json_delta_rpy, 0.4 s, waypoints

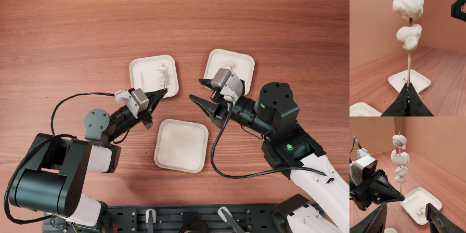R 282 -20 271, 54 81 -22, 84 -55 2, 44. L 316 67 184, 56 -83 6, -83 -56 -1, 1. Camera 19 28 894, 31 1 -95, -2 -100 -2

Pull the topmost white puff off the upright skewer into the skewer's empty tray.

{"right": {"position": {"x": -7.7, "y": 16.3, "z": 7.6}, "rotation": {"roll": 1.5, "pitch": 1.0, "yaw": -1.2}}, "left": {"position": {"x": 3.3, "y": 2.8, "z": -0.2}, "rotation": {"roll": -1.0, "pitch": 1.2, "yaw": 1.4}, "grip": 0.00}}
